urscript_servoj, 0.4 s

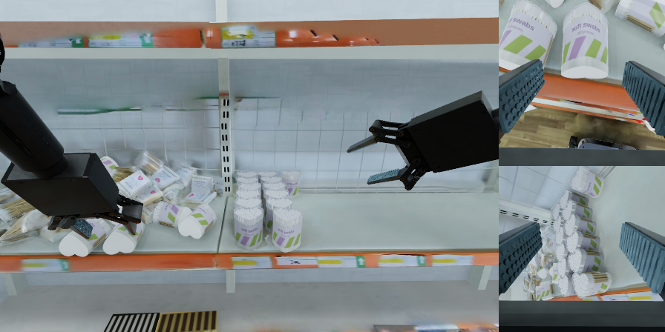R joints 41 19 -98 116 67 66, 564 -236 173, 67 54 -51, -15 -57 -81, 70. L joints -50 48 -97 82 -103 117, 491 262 65, 58 10 -81, 16 -99 0, 71. Torso joints 54. Base. Camera 93 0 318, 95 -1 -30, -1 -100 0
servoj([0.7228, 0.3304, -1.7158, 2.0301, 1.1608, 1.1468]) # right
rq_move(43) # right
servoj([-0.8681, 0.8412, -1.6904, 1.4237, -1.7904, 2.0476]) # left
rq_move(40) # left
set_torso([0.054])
set_base([0.000, 0.000, 0.0000])

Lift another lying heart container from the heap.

servoj([0.7981, 0.1469, -1.8064, 2.2762, 1.2027, 1.1667]) # right
rq_move(35) # right
rq_move(34) # left
set_base([0.000, 0.000, -0.0005])
